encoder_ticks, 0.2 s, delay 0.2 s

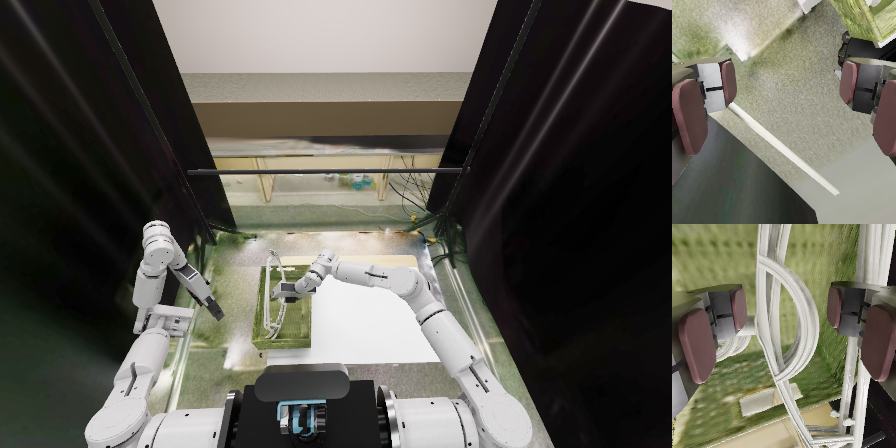R joints -3 109 140 44 -66 32 -124, 578 183 85, 31 40 -86, -11 92 38, 85. L joints -149 -73 112 -107 -69 148 -23, 444 434 258, -7 -4 -100, -64 -76 7, 102. Camera -74 -44 1298, 68 -4 -73, -4 -100 1
2018,3294,3636,2545,1295,2411,636,85,352,1215,3322,836,1260,3732,1786,102

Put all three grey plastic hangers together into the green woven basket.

2180,3211,3674,2718,1309,2439,685,101,352,1215,3322,836,1260,3732,1786,102
